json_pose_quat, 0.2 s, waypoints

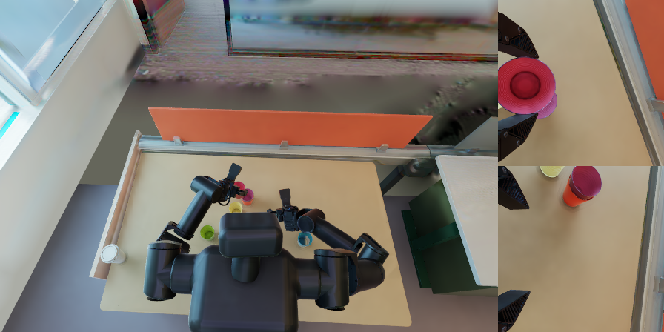R 398 -148 166, 49 10 -87, 18 -98 0, 103. L 490 77 206, 44 -22 -87, -44 -90 1, 76. Camera -85 -21 1481, 49 3 -87, 5 -100 -1
{"right": {"position": [0.398, -0.148, 0.166], "rotation": [0.026, -0.962, -0.089, -0.258], "gripper": 0.103}, "left": {"position": [0.490, 0.077, 0.206], "rotation": [0.061, 0.942, -0.219, 0.248], "gripper": 0.076}}

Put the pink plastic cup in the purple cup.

{"right": {"rotation": [0.027, -0.962, -0.089, -0.258]}, "left": {"position": [0.498, 0.045, 0.203], "rotation": [0.064, 0.935, -0.245, 0.250], "gripper": 0.064}}
